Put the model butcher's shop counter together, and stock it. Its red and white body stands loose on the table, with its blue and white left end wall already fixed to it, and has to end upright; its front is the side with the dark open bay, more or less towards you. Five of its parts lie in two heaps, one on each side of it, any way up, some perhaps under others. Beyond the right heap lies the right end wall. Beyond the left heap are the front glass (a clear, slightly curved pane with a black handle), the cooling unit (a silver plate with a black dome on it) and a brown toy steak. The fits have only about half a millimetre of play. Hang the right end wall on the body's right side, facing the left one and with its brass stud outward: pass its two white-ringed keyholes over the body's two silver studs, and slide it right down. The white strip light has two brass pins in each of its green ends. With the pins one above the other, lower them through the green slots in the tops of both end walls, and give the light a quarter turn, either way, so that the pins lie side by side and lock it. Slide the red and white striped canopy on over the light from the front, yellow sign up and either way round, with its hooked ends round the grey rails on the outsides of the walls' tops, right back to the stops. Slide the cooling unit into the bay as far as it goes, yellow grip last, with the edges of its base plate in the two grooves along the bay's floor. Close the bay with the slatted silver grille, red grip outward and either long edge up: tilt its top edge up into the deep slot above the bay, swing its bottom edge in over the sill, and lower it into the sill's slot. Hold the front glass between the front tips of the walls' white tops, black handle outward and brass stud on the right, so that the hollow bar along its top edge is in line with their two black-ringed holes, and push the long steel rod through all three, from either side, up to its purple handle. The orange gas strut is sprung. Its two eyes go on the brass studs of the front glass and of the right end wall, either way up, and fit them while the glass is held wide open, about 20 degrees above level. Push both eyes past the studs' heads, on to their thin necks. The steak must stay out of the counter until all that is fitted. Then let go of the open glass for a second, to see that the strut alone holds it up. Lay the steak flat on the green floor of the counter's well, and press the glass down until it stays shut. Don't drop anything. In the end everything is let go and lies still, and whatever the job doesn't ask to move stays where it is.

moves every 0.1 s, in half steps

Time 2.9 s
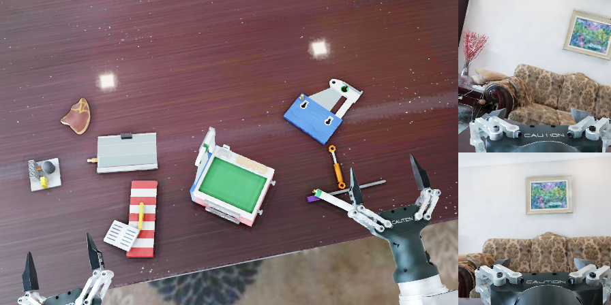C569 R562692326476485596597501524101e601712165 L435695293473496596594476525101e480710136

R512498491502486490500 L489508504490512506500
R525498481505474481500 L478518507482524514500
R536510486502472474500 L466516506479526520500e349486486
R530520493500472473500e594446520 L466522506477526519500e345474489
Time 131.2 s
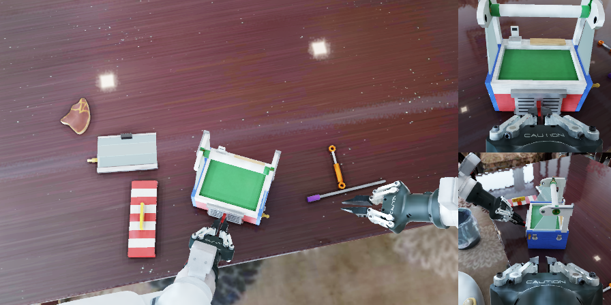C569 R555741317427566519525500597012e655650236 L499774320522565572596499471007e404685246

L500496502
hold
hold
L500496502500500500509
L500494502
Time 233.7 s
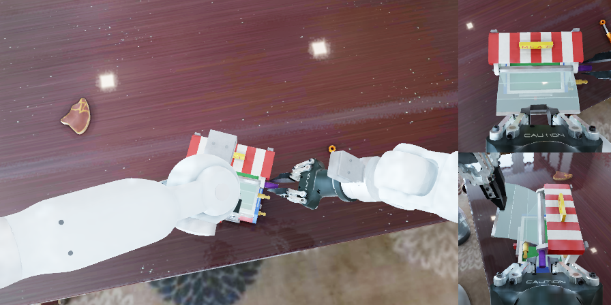C569 R520747329436575518522495597019e629632279 L497736317505598521597500475026e420623265

hold
hold
hold
hold
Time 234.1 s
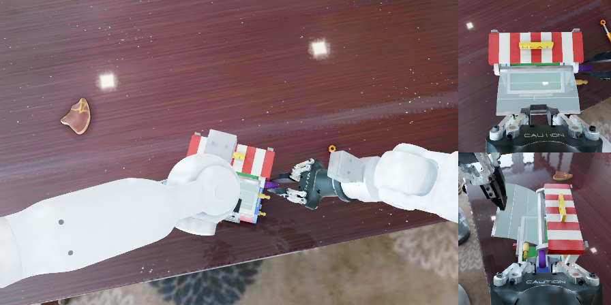C569 R520747329436575518522495597019e629632279 L497736317505598520597500475026e420623265

L500498502500500500490
hold
hold
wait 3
R520476492
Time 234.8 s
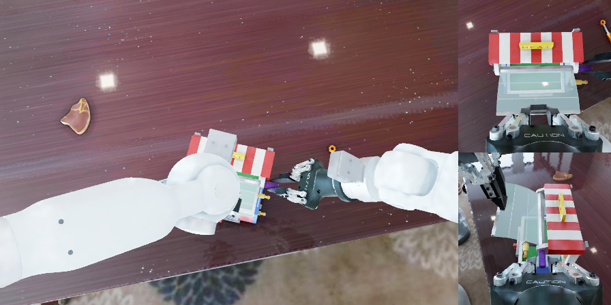C569 R521746328437575518522495597019e629631278 L497736317505598520597500475026e420623265

R542454487
R544460496505488495500
R538480503511474490500
R532502514513470487500
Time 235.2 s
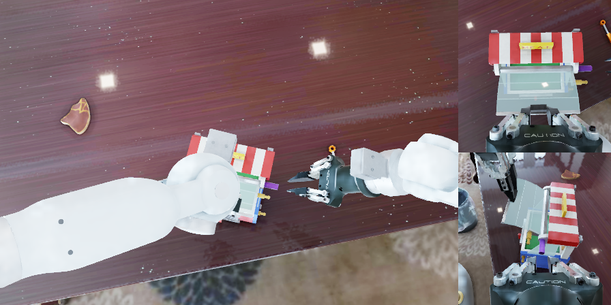C569 R530741327439578514509490599019e634628272 L497736317505598520597500475026e420623265

R527514518514468485500
R523518518512468484500e480498522
R524518520512468484500e481502520
R521520517511468486500
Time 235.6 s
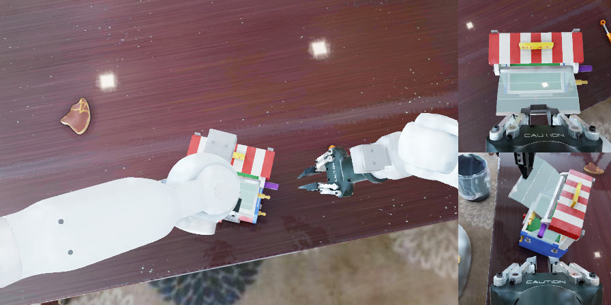C569 R535745330445583507484482597019e630627276 L497736317505598520597500475026e420623265

R519520517513468487500
R521522517514468485500
R524522514512468484500
R523520516512468484500
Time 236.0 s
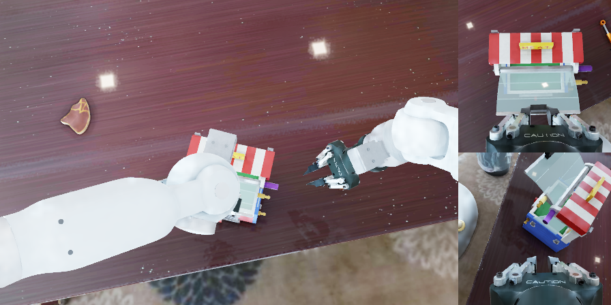C569 R540749333454589503459476588019e624625281 L497735317505598520597500475026e420623265

R523522516512468484500
R522522513511468486500e479504518
R522522511511468486500e482506516
R522522513511468486500
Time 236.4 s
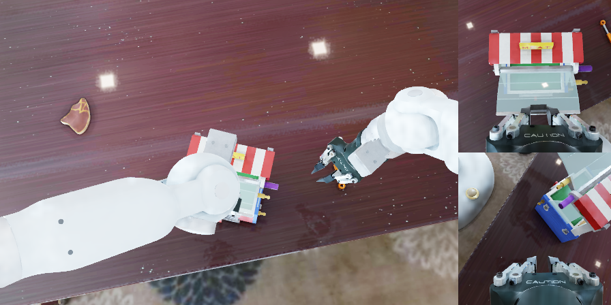C569 R545754336463593501437474573019e620625284 L497735317505598520597500475026e420623265

R517520514512466484500
R522522513512468484500
R520520513511468486500
R522522513511468486500
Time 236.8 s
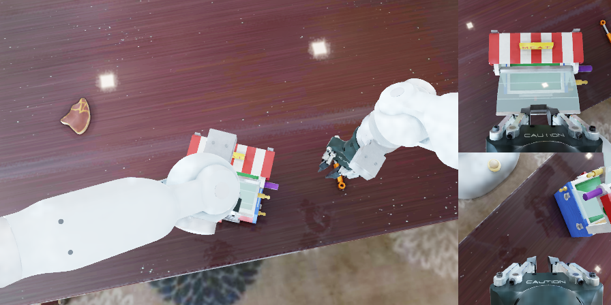C569 R550758339474596502419477553019e614624288 L497735317505598520597500475026e420623265

R520522513511466486500
R520522511511466486500e487508511
R520522511511468486500e489510510
R516520512511468486500
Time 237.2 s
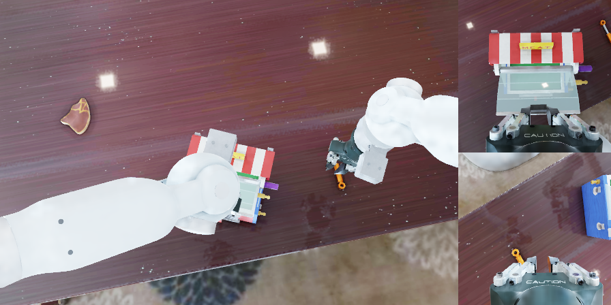C569 R556762342484598506406483530019e611625290 L497735317505598520597500475026e420623265

R516520512511468486500
R518522510511468486500
R521524507509468486500
R516522504509470486500
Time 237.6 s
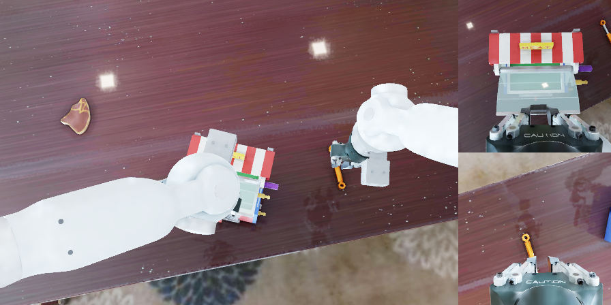C569 R561766345493599512401492506019e608625292 L497735317505598520597500475026e420623265

R512518503507474489500
R508516500506478491500e499510504
R504510499503488495500e504510501
R501508496501492496500
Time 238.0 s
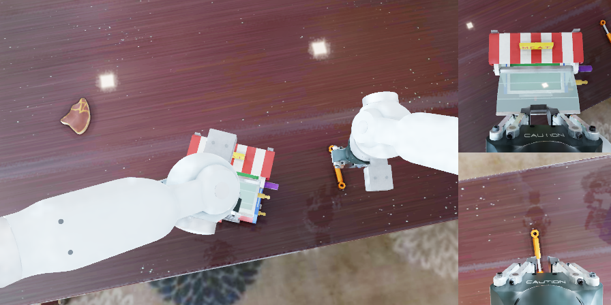C569 R563769346497599516400498494019e607626293 L497735317505598520597500475026e420623265

R503508503503488495500
R506510501503484495500
R506512499503484495500
R505510497503488495500
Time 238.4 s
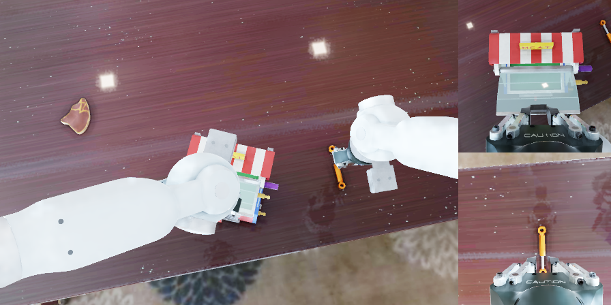C569 R565770348499598519401503484019e606626293 L497735317505598520597500475026e420623265

R499508496500494498500
R497504495
R497502497
R497502497
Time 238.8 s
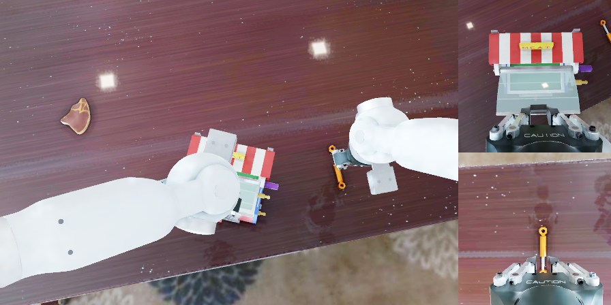C569 R565771348500598519402503483019e605626293 L497735317505598520597500475026e420623265

R497502497
R497502497
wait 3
R497522503499500504505
R499540506501500506505
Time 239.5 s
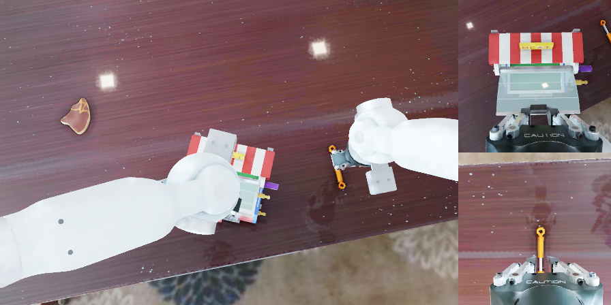C569 R564773348498598519402501482021e605628294 L497735317505598520597500475026e420623265

R503538505
R501530504
R496524507500500502500
R497522505
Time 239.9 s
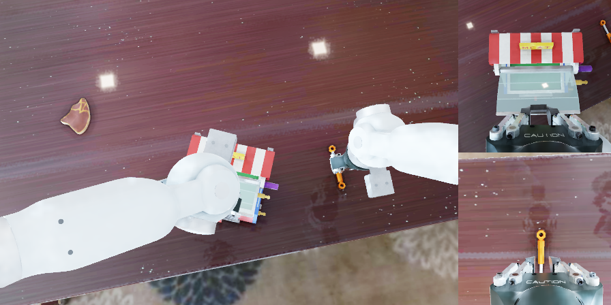C569 R564780348496598519402500482024e604633296 L497735317505598520597500475026e420623265

R501518506
R499510504
R499508504e506512499
R497510505e506514499
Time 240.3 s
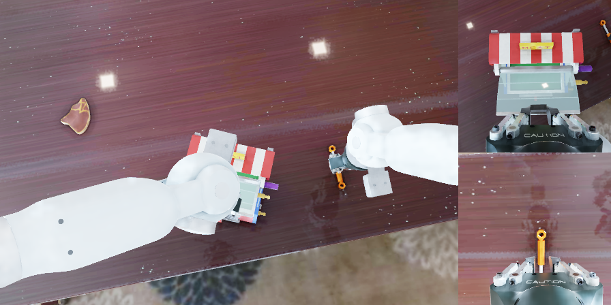C569 R564782349496598519402499482024e604635296 L497735317505598520597500475026e420623265

R500514502
R501514504
R499510504
R499504504
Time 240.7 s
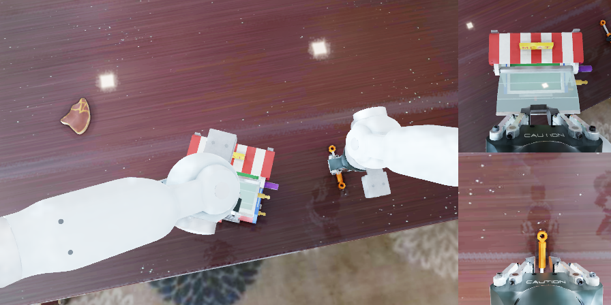C569 R564784349496598518402500482024e603637297 L497735317505598520597500475026e420623265

hold
hold
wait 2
R498498501501500502476
R498498500501500502476
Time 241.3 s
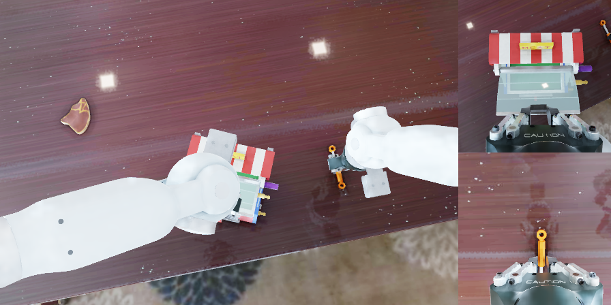C569 R564784350496598519402499482012e604637297 L497735317505598520597500475026e420623265

R500500498500500502485
R500500498500500500490
R500500500500500500490
R500500500500500500490
R500476500
R500452500
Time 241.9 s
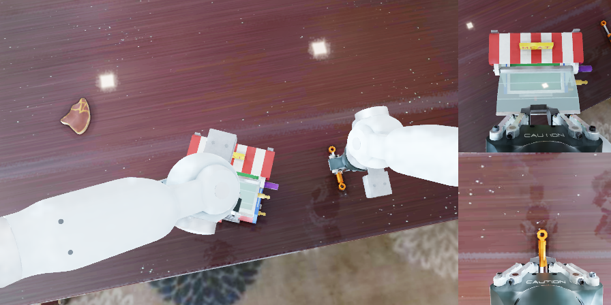C569 R564782349495598519402499482010e605636296 L497735317505598520597500475026e420623265

R494434499495508505490
R488432491487514511490
R481452492484520517490
R479474491483524519490
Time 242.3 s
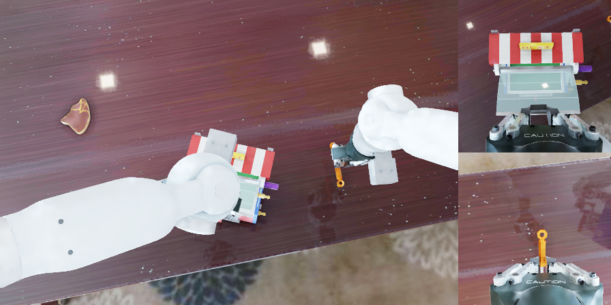C569 R561771347488599509401488494010e609630293 L497735317505598520597500475026e420623265

R482488488481526518490
R483490486479526520490
R482492488479526520490
R484492488479526520490
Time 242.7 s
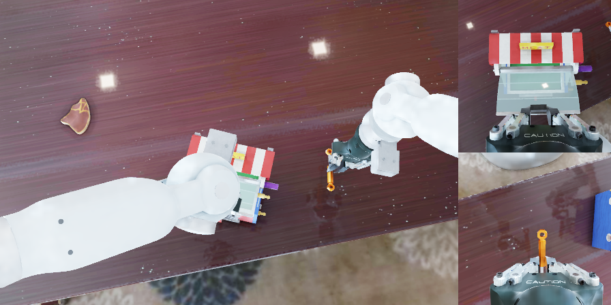C569 R556768342474596497405474515010e611633292 L497735317505598520597500475026e420623265

R485492486479524518490
R484492488479526518490
R482492488479526520490
R485494486479526520490
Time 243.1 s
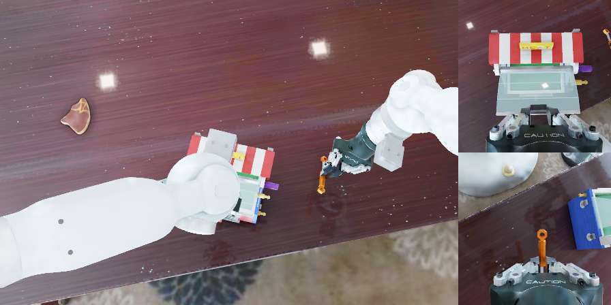C569 R551766339458590488414465537010e613636291 L497735317505598520597500475026e420623265

R485494484479526518490
R483494484477524517490
R483494484477524519490e530540486
R485494486479526520490e542550479
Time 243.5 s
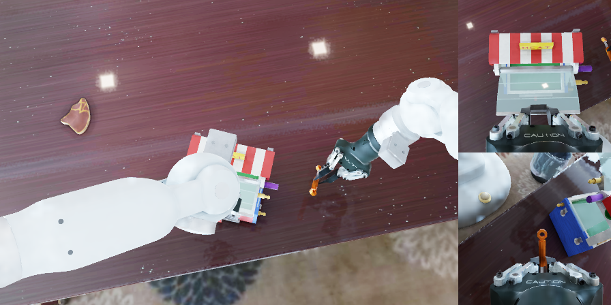C569 R546764335444581483428462558010e617642290 L497735317505598520597500475026e420623265

R481492485479528520490
R477492482479526520490
R481494483479524520490e530540478
R484496482477524519490e533544475
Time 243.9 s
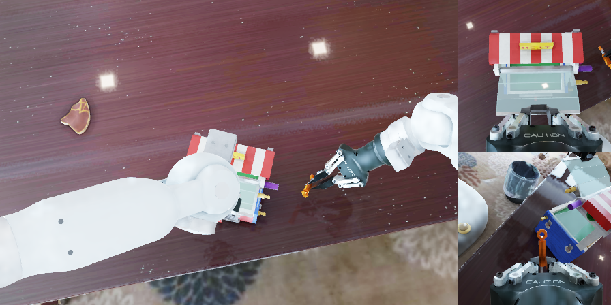C569 R541761332429569483446463576010e623649286 L497735317505598520597500475026e420623265

R481494483477526519490
R481492483477526519490
R482494479477526519490
R481496477477524517490e533542465
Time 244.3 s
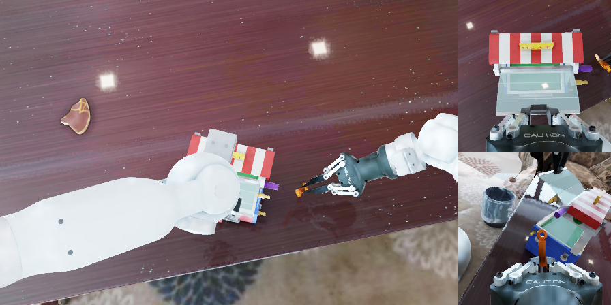C569 R537759329418556488467470589010e628655282 L497735317505598520597500475026e420623265

R479494477477524519490e536548459
R478490480479526522490
R478494479477526519490
R478492479477526519490
